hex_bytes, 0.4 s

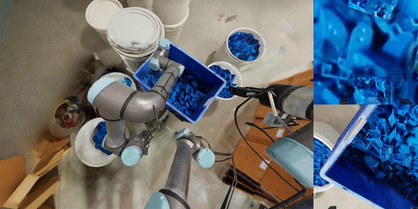R 366 381 122, 0 88 47, -100 -2 3, 87. L 39 804 422, -2 100 -10, -100 -1 9, 63. Camera 1308, -1 99 13, 100 1 0

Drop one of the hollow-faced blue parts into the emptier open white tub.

80080080080080080001C801802839800800800462
